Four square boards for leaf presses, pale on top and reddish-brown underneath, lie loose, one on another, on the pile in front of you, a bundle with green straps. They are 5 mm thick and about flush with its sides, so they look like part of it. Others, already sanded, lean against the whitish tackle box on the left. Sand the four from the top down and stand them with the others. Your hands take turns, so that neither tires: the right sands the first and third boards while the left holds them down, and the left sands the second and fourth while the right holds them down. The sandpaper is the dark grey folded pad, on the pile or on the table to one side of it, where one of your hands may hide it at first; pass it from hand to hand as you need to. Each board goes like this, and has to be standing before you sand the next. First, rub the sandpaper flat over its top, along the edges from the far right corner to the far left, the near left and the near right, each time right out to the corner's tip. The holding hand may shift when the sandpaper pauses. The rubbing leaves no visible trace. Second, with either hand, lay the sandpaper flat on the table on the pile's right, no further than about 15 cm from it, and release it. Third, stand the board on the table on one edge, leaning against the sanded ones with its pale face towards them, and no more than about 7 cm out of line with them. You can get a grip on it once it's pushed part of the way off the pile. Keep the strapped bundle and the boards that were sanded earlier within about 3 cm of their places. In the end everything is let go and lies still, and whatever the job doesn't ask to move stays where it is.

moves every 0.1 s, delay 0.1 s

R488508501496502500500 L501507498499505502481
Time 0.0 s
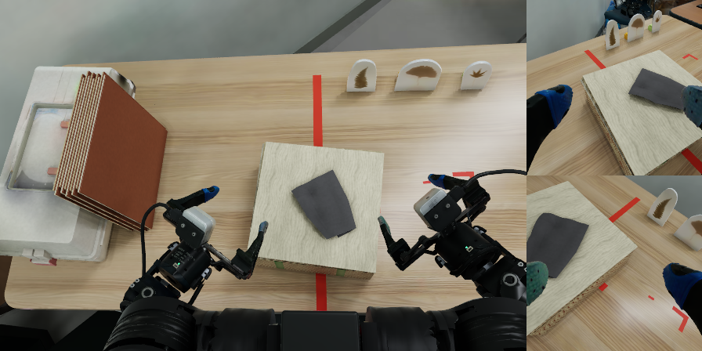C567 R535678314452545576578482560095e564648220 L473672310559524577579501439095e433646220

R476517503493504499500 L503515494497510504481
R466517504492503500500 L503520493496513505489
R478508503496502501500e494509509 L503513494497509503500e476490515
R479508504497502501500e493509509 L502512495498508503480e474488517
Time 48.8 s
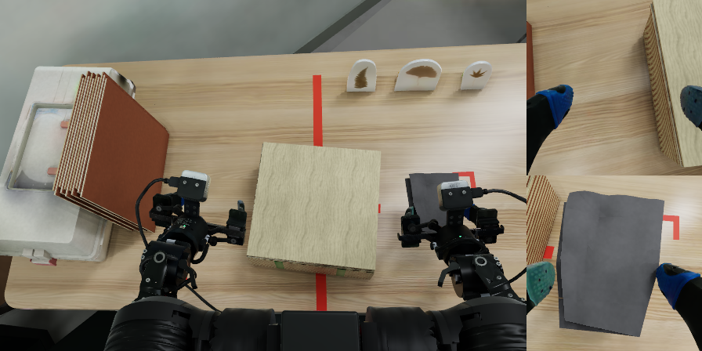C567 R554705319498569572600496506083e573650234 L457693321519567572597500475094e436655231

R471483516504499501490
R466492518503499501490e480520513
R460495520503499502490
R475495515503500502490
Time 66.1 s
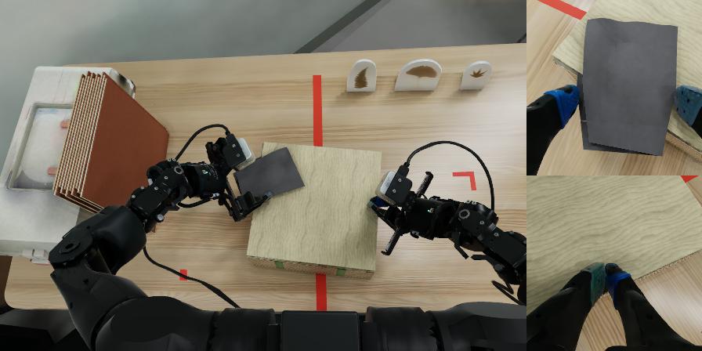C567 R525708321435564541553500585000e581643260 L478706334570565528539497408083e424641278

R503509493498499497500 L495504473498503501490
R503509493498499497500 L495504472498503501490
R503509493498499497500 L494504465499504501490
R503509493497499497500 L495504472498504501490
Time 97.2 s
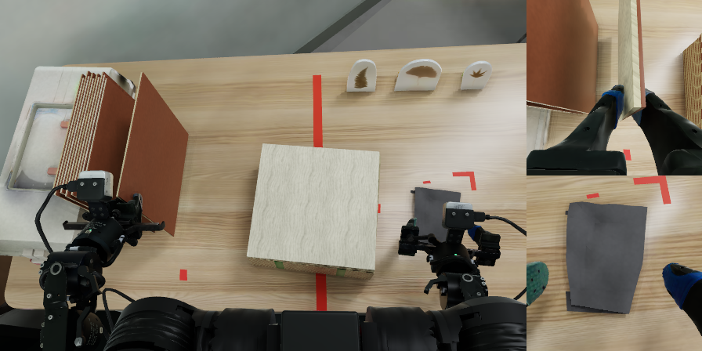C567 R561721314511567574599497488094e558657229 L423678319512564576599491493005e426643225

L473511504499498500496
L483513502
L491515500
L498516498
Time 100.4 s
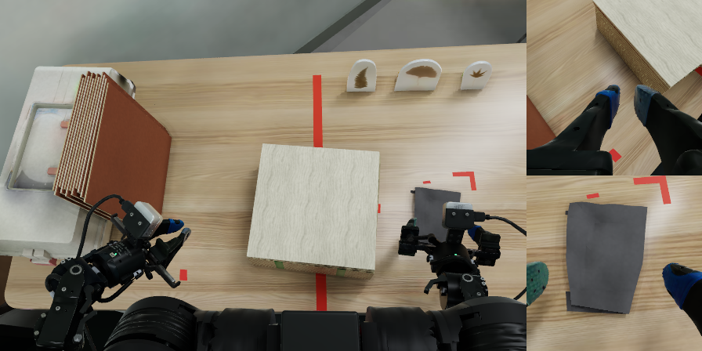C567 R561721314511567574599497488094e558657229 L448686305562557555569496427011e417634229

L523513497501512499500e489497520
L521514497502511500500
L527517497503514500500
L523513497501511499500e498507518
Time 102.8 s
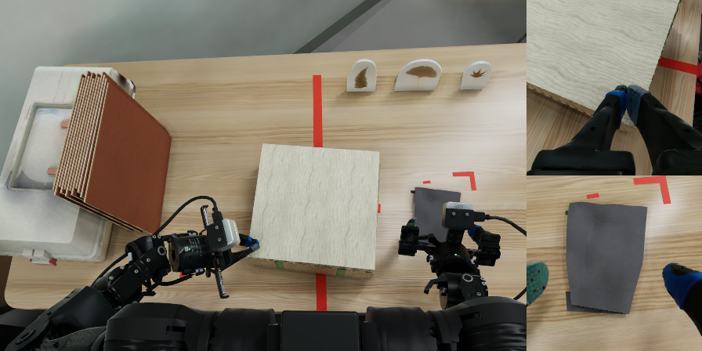C567 R561721315511567574599497488094e558657229 L476704300582553521524501403000e416642251

hold
hold
R498512502500497500500
R497524504500495500500
R498524501499497500500
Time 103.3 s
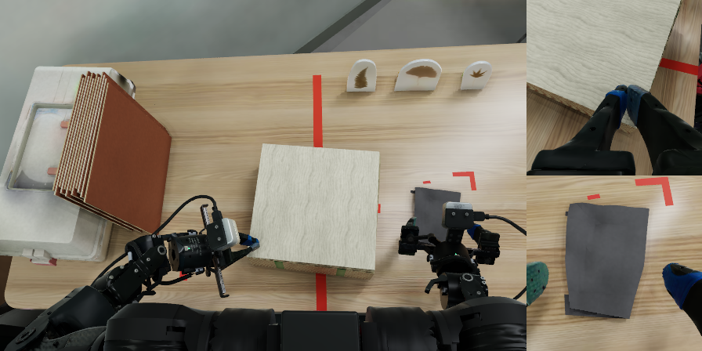C567 R561725316508566575600498491094e558658231 L476703300582553521525501403000e416642251

R499516499
R499510500
R499510499
R499507499
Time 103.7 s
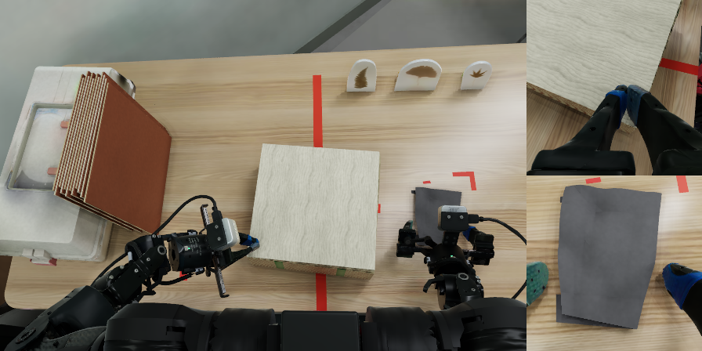C567 R561729317508565575600498491094e557659234 L476703301582553521525501403000e416642251

R499506497
R499506495497500499460
R499505495497500499460
R500505495497500499467
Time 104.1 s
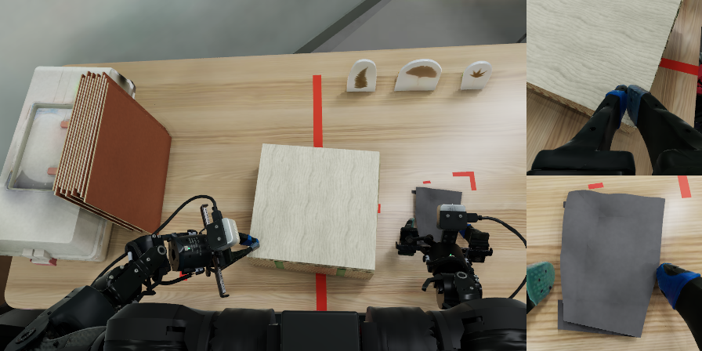C567 R561729317508565576600498491084e556660235 L476703301582553521525501403000e416642251

R500505495497500499467
R500505495497500499467
R497480498497498499490
R494456500498495500490
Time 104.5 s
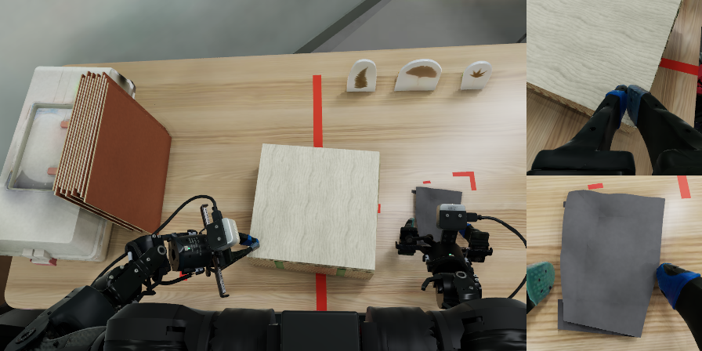C567 R560728316508568573600497492084e558658233 L476703301582553521525501403000e416642251

R492439506502493501490
R493434512504494501490
R488449515503491501490
R483464518503487501490
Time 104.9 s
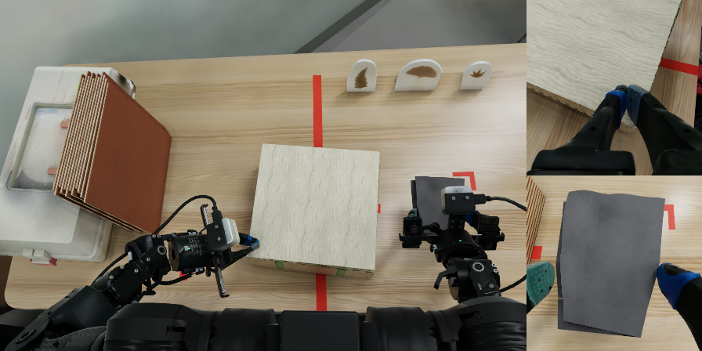C567 R557707318500569573600497502084e564654230 L476703301582553521525501403000e416642251

R478482522502483502490
R474491528503480502490
R474499527501479502490
R476501526500480502490
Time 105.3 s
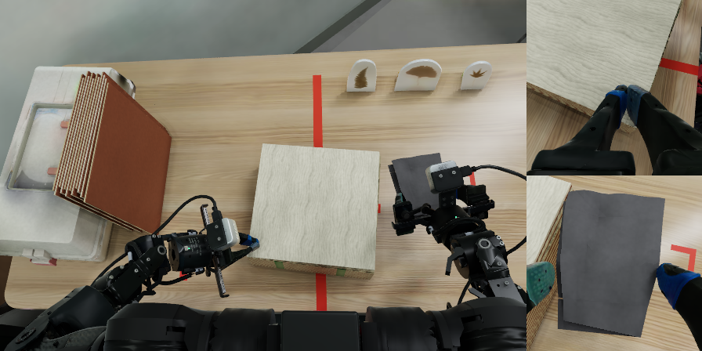C567 R547704327479568570596500528084e568654238 L476703301582553521525501403000e416642251

R476499527501480502490
R475500527501480502490
R478499525501482502490
R481499522501485502490
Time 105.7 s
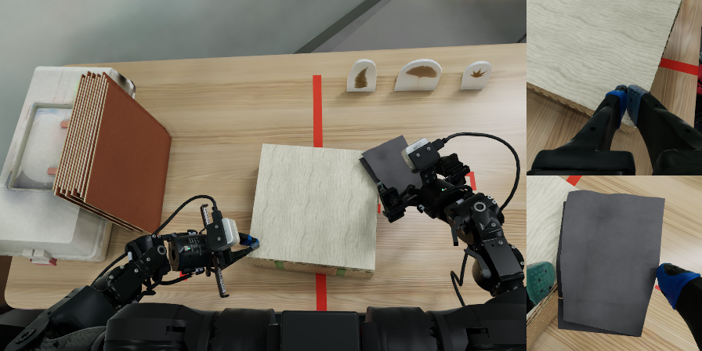C567 R538705336460569561584501554084e569656251 L476703301582553521525501403000e416642251

R483499518501488502490
R490498511501493501490
R492497509502494501490
R491498509501493501490
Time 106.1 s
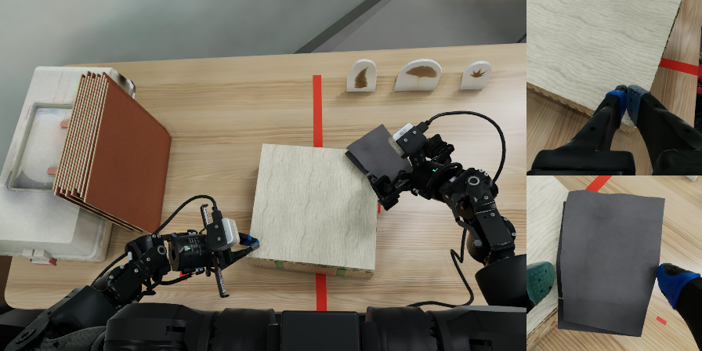C567 R534705340453568556578502563084e567656259 L476703301582553521525501403000e416642251

R490498510501494502490
R492497509501495502490e505493515
R493498507501495501490e507491514
R495498507501495500490
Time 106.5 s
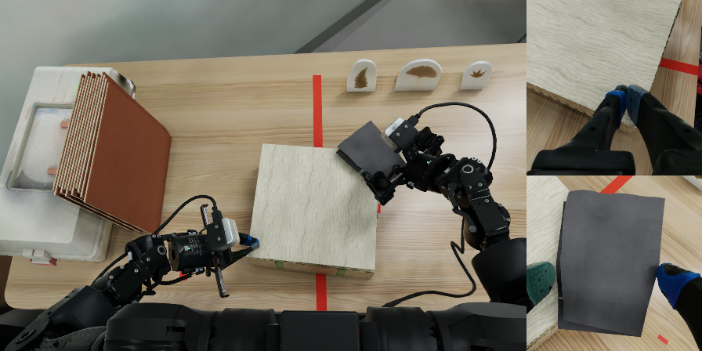C567 R530706343447568551571503570084e567655264 L476703301582553521525501403000e416642251

R494497507501495501490
R494497506501496502490
R495497504502498502490
R497497502e504496504
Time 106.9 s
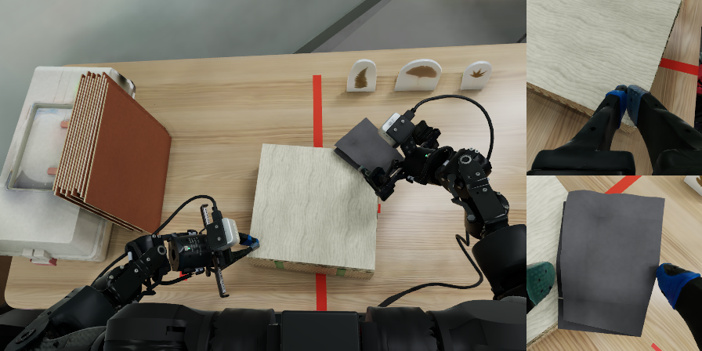C567 R530706345445568549568503573084e568653268 L476703301582553521525501403000e416642251

R497497501e504496503
R499496502
R498495503
R498496502
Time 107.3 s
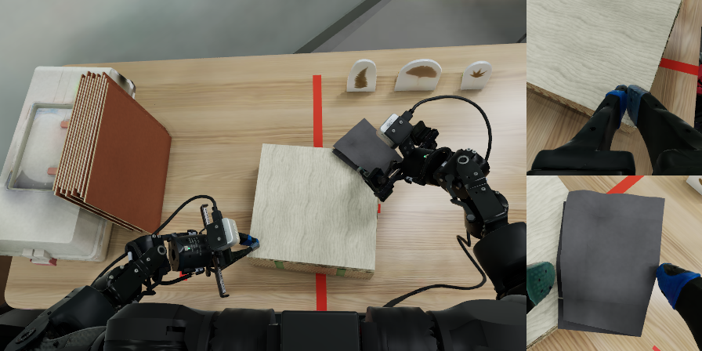C567 R529706345445568549568503573084e568653268 L476703301582553521525501403000e416642251

R499497502
R500498501
hold
hold
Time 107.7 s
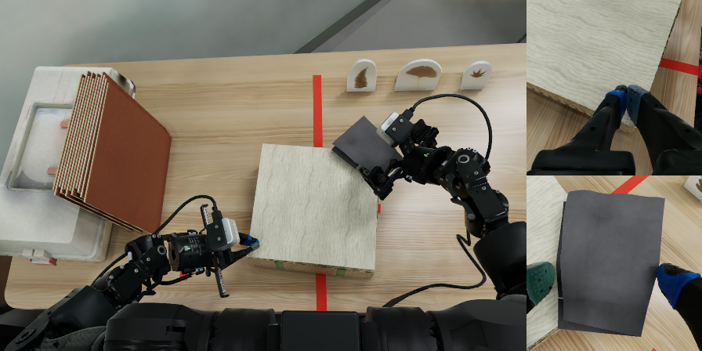C567 R529705345444567549568503573084e568652269 L476703301582553521525501403000e416642251

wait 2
R500506499499499500490 L499507500500499500500
R501511499499498500490 L498515500500497500500
R502513499 L499518499
R500511499 L500517499
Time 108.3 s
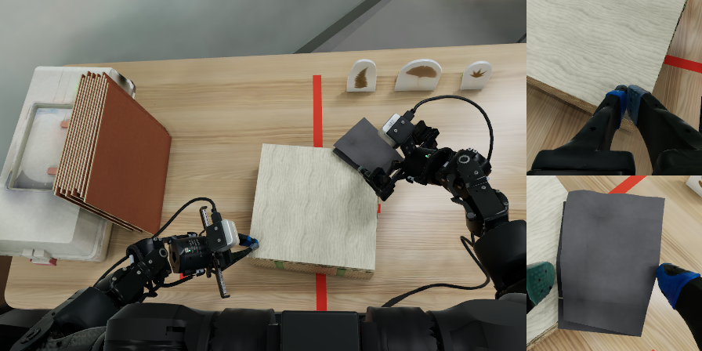C567 R529708345443567548567504574084e568652270 L476707301582552524527501404000e417644252

R499507500e502496504 L500510500e501501508
R499503500e503496504 L498510497499501503500e498498506
R486503500 L496509495499501504500
R473502503 L495509495498501504500
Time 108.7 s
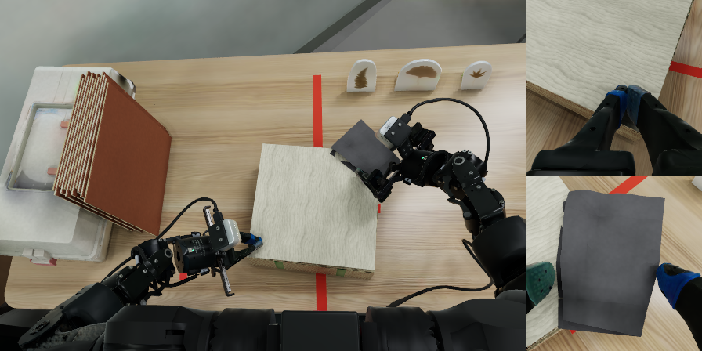C567 R528709346443566549568504574084e567652271 L478707302584548525528501404000e418645254

R474502501 L495509495498501505500
R472503499 L495509495498501505500
R470503502 L495509495499501504500e496495506
R474503500 L495509495499501504500e496494507
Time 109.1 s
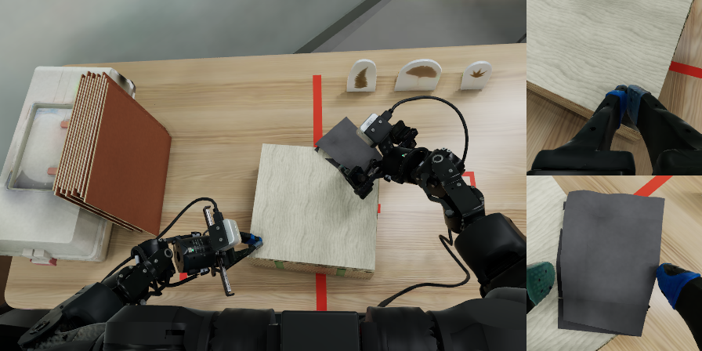C567 R517709348443566550568503573084e562654273 L478707302584548525528501404000e418644254

R472503500 L495509495498501505500
R471503503e485501510 L495509495498501505500
R475503501e488500508 L495509495499501504500
R475503500 L495509495499501504500
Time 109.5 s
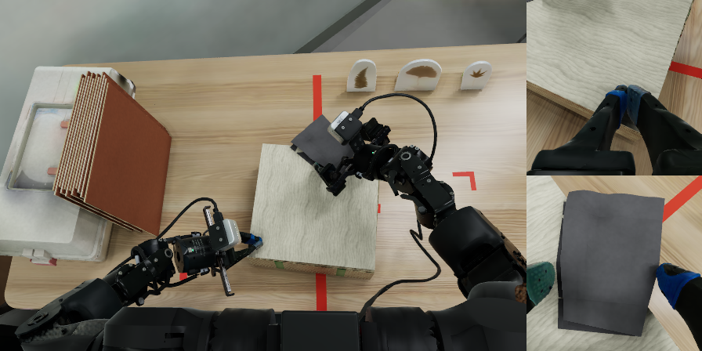C567 R505709349442566548566504575084e556655276 L478707302584548525528501404000e417643256

R472504503 L495509495498501505500
R476502502 L495509495498501505500
R475503501 L495508495498501504500e497496505
R473504504 L496508495499501504500e497495506
